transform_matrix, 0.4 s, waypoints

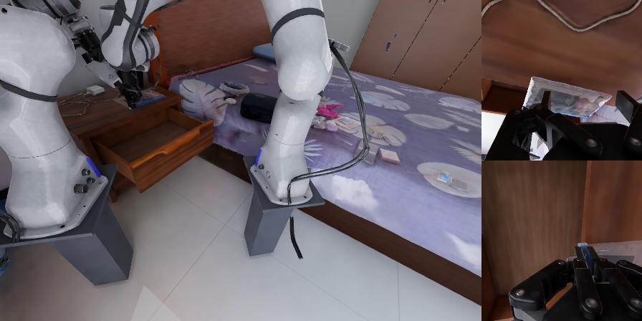R 418 214 412, 17 10 -98, 70 69 19, 12. L 588 305 477, -19 -41 -89, 91 -42 1, 88. Camera -445 -26 814, 73 -24 -64, -22 -97 11
right matrix: -0.695 0.699 0.167 0.418 0.717 0.690 0.098 0.214 -0.047 0.188 -0.981 0.412; gripper: 0.012
left matrix: 0.376 0.908 -0.185 0.588 0.809 -0.419 -0.413 0.305 -0.453 0.005 -0.892 0.477; gripper: 0.088

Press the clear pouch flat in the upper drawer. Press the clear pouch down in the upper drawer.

right matrix: -0.695 0.696 0.177 0.360 0.717 0.688 0.110 0.158 -0.046 0.204 -0.978 0.417; gripper: 0.000
left matrix: 0.373 0.905 -0.205 0.574 0.799 -0.425 -0.425 0.333 -0.472 -0.005 -0.882 0.524; gripper: 0.089
